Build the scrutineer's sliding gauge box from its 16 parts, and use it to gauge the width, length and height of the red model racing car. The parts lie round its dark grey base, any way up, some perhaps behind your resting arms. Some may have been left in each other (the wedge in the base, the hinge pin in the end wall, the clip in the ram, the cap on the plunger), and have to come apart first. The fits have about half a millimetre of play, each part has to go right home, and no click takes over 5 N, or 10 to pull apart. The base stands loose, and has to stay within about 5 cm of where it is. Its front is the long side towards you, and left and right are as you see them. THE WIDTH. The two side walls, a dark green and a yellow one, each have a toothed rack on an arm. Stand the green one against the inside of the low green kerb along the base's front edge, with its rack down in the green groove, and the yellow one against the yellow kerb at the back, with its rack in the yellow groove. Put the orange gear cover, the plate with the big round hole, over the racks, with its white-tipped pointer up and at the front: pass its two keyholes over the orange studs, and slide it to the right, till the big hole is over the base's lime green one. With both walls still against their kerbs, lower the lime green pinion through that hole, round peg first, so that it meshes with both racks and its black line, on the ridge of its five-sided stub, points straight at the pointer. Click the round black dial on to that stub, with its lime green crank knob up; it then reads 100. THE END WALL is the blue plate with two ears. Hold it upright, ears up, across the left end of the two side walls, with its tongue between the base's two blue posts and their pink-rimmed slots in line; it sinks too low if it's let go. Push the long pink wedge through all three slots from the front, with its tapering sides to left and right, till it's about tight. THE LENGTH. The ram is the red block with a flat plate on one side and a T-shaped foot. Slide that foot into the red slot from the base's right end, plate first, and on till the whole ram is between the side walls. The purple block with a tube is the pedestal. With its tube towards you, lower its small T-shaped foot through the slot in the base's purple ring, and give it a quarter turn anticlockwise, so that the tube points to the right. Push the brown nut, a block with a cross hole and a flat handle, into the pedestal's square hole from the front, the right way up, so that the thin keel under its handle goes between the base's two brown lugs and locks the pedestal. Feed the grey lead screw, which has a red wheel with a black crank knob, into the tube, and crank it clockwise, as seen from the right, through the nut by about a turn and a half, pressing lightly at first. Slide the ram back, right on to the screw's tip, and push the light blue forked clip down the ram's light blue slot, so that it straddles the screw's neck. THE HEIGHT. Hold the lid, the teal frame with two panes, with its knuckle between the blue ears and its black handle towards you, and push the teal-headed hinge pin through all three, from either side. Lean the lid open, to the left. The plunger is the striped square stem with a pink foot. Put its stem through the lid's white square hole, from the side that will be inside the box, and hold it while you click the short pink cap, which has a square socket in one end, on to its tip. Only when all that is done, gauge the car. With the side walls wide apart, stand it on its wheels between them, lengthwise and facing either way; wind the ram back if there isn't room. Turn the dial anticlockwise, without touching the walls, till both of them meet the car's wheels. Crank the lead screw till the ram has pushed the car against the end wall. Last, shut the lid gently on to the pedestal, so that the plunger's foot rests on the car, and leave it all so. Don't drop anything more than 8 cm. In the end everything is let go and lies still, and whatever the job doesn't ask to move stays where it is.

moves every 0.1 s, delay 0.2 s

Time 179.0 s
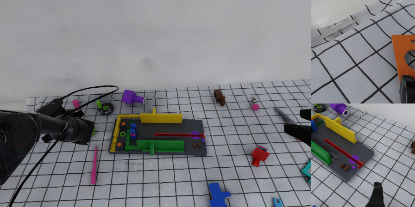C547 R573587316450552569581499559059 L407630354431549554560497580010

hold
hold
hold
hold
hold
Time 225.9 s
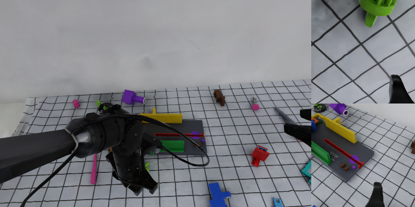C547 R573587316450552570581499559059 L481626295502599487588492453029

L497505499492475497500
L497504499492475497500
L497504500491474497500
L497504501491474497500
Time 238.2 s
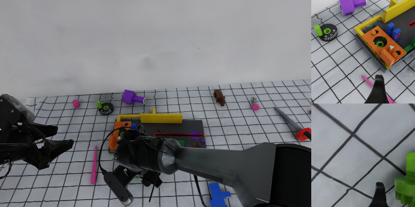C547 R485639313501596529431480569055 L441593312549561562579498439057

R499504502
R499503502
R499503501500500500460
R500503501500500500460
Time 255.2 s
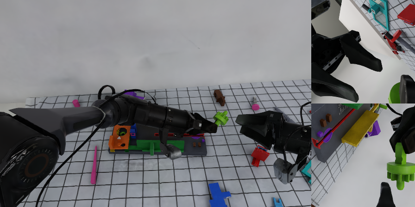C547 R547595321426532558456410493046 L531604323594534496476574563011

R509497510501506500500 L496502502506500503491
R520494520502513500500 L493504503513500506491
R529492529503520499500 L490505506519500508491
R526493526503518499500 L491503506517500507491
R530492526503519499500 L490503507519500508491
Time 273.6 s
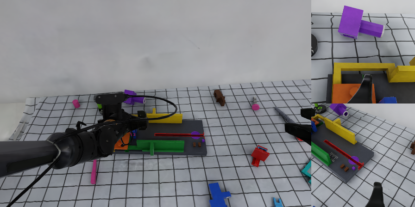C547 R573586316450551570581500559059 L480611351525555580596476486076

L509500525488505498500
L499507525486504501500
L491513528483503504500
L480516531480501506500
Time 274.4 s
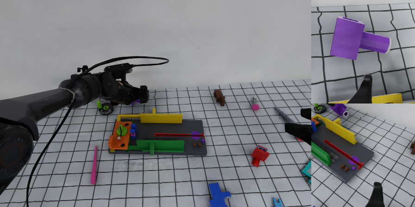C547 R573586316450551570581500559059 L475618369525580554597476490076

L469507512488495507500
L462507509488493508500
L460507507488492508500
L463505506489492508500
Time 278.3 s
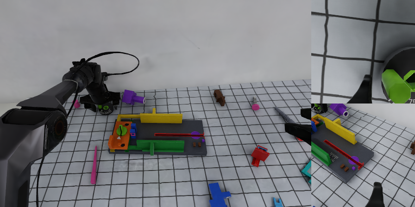C547 R573586316450551570581500559059 L445640378497597525599499516076

L500501503
L500500503
L500500503502500500460
L500500503502500500460
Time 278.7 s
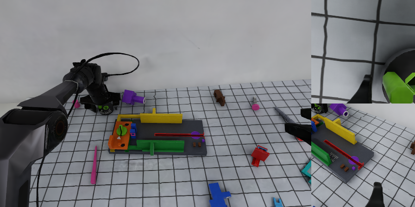C547 R573586316450551570581500559059 L445641379497597526599498516076

L501501502501500500460
L500501500500500500460
L500501499500500500460
L500501499500500500460
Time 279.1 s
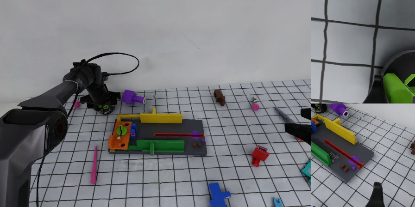C547 R573586316450551570581500559059 L445640380497596527599498516059

L500496499
L501490499
L500481498
L500472498
L500473499
L501477501
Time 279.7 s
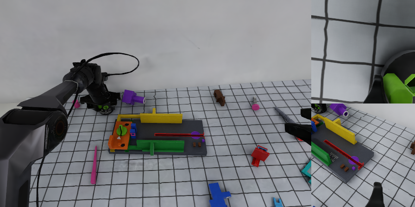C547 R573586316450551570581500559059 L444638379497597526599499516059

L501484501
L501489501
L501489501
L501489501
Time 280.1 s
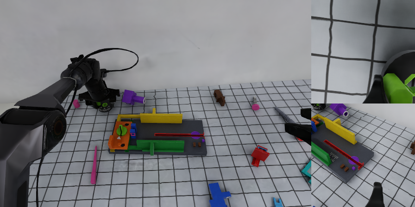C547 R573586316450551570581500559059 L444636379497596526599499516059

L501491500
L501493500
L500496500
hold
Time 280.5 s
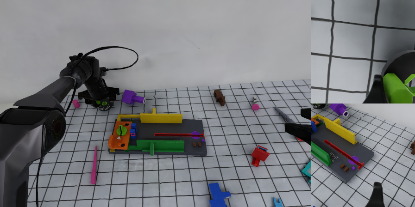C547 R573586316450551570581500559059 L445634379497596527599498516059

hold
hold
L504498497500503500490
L508496494499506501490
L514491486499514501490
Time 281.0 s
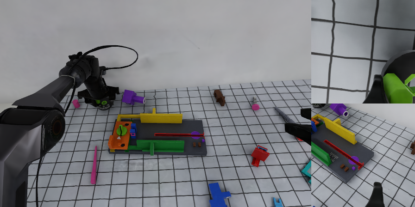C547 R573586316450551570581500559059 L445633379497596527599498516059

L519489479498520501490
L525488473497524501490
L529487473498526500490
L529487472499526500490
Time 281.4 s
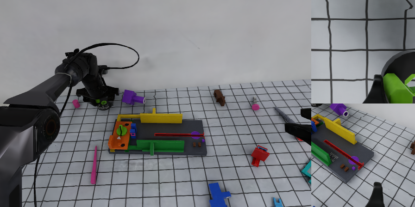C547 R573586316450551570581500559059 L447628374500597525600500498059

L528488470499526499490
L526489469499526499490
L525490469500526499490
L524490467500526500490
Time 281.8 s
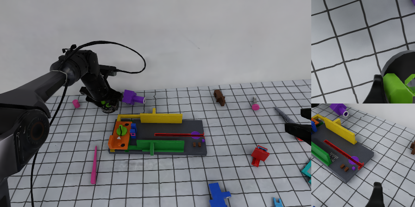C547 R573586316450551570581500559059 L455623364508597522595499470059

L524491467501525499490
L518495477501518499490
L516497479501516499490
L514498480501514499490
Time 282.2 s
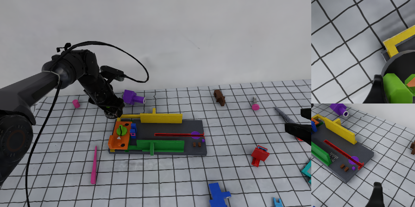C547 R573586316450551570581500559059 L461618353515597520583499444059

L513499480500514499490
L512500484500511499490
L510505488500509499490
L509509489500507499490
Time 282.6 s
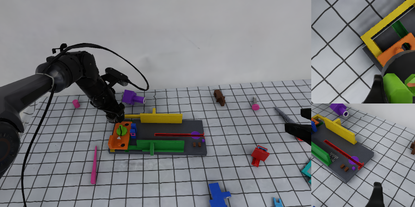C547 R573586316450551570581500559059 L463616347518597518575499433059

L508511491500506499490
L508510492500505499490
L507511495500503499490
L506511497
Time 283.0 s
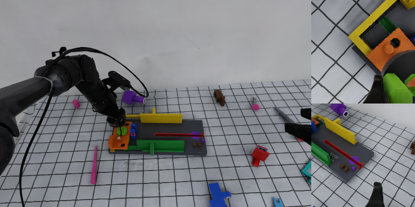C547 R573586316450551570581500559059 L464618345519597517571499429059

L505512498
L505511498
L505509498
L505507498
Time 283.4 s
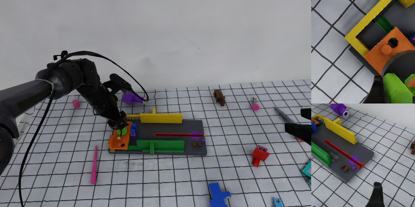C547 R573586316450551570581500559059 L464619344519597517570499428059

L505507498
L505507498
L504506498
L502504499
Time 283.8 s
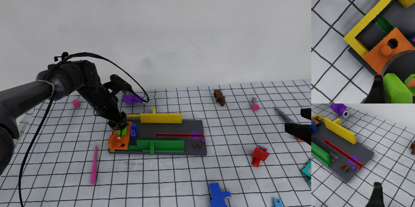C547 R573586316450551570581500559059 L465620344520596518570499428059

L501503500
L500503500
L500502500
hold
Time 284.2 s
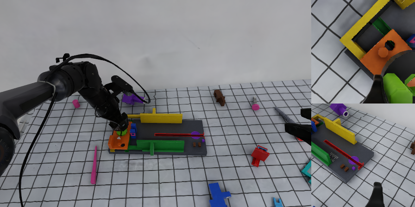C547 R573586316450551570581500559059 L466620344520596517570498428059

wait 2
L500501500
L500502500
L501502500
L501503499
L501503499
L500503499
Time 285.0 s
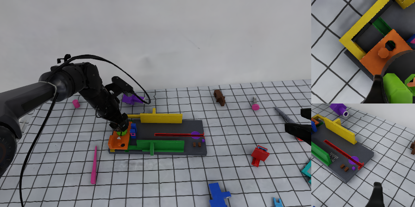C547 R573586316450551570581500559059 L466621344520597517569498428059

L500503500
L500504500
L500505500
L500505500
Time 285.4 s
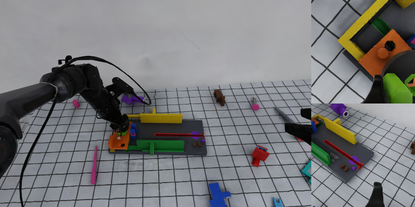C547 R573586316450551570581500559059 L466622344520597517570498428059

L500504500
L500503500
L500502499
hold
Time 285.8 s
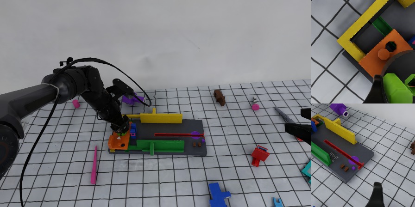C547 R573586316450551570581500559059 L466623344520597517570498428059

hold
hold
hold
hold
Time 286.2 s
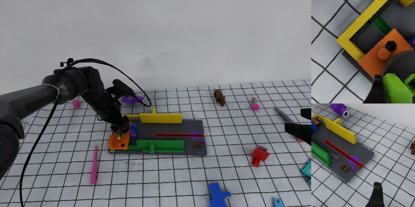C547 R573586316450551570581500559059 L466624343520597517570498428059

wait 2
L500501500
L500503500
L500507500
L500510500500499500490
L500508501
L500509500
L500511500
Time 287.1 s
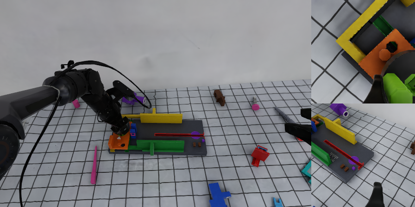C547 R573586316450551570581500559059 L466625344520596518570499428059

L500511500
L500511500
L500510500
L500509500
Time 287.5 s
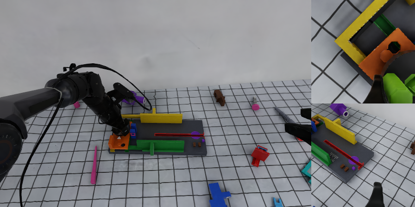C547 R573586316450551570581500559059 L466628344520596518570499429059

L500508499
L500506499
L500504500
L500504500
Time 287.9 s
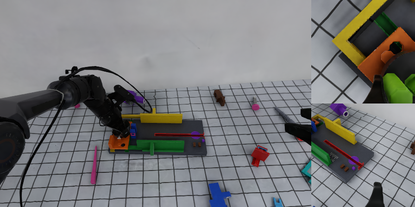C547 R573586316450551570581500559059 L466629344520596518570499429059

L500503500
L500503500
L500503500
L500503500
L500503500
L500503500
L500503500
L500503500
L500502500
L500502500
L500502500
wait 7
R498502499498501502500 L500501500500500500514
R497505498495502504500 L500501500499500500508
R493509496490504508500 L499499499499500500506
R491514494485507512500 L497490498
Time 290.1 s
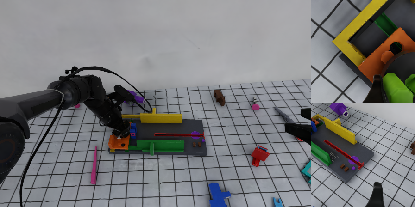C547 R573586316450551570581501558059 L466631344520597517570498429068

R489518492482508514506 L496478497
R489520491481509514506 L494469495
R489520491480510514505 L487460490501499498500
R490520491480510513500 L481453486501499496500
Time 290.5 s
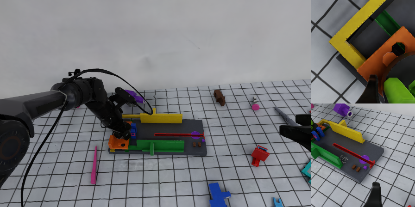C547 R569590314446555564584525549065 L466630342520597515570497429067

R492519491482510511500 L474455481502498493500
R493517492484509510500 L471461474502498490500
R494516493485508508500 L470465471502498489500
R493514493486507508505 L473465469504498488500
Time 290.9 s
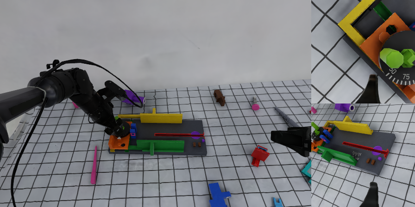C547 R566595311445559559583544533066 L458619337527595518572493431067

R494515492486507507505 L475464468506498487500
R494515492486507507500 L478464467508498486500
R493516491485508507500 L481463467511498486494
R493517490483509508500 L483462466514497486494
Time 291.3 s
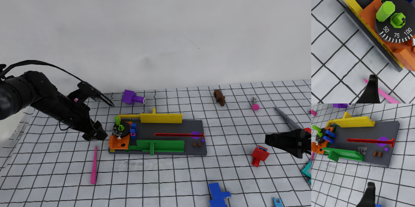C547 R564598309444562555581555522071 L450612329537590523573487433067

R495514491486508506500 L489467473512498489500
R494515490485509506506 L492468475515498490500
R493517489483510507506 L493467474518497490500
R492518487481512508505 L493466473521496492500
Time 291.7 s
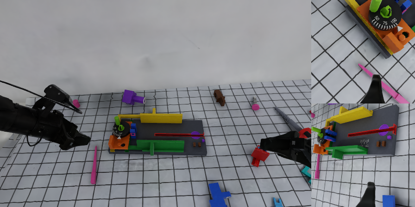C547 R562602307442565550577564505074 L445604321547581536575486435062

R493518487480513508500 L495466475522496493500
R493519486480513507500 L498472482519497495500
R493519486480513507500 L501477487515498497500
R494519485480514507505 L503483492510500498500
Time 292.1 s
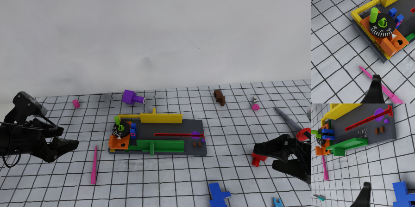C547 R558607302441569542567571478078 L441597313549566557579494439062

R494518485480514506505 L504486494506501499500
R495518485480514505500 L505489495504502499500
R495518485480514505500 L505490495503502500500
R496518484480515504500 L506490495502502500500
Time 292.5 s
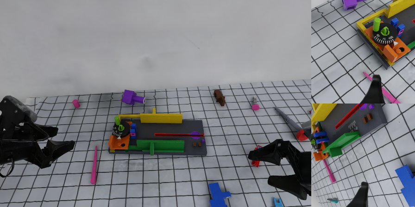C547 R556612297441573535556568453082 L440596313548563561580496440062

R496518484480515504500 L505489496502502499500
R496518483479515504500 L504492497
R497518483480515503500 L502494498
R497517483481515502500 L501496500
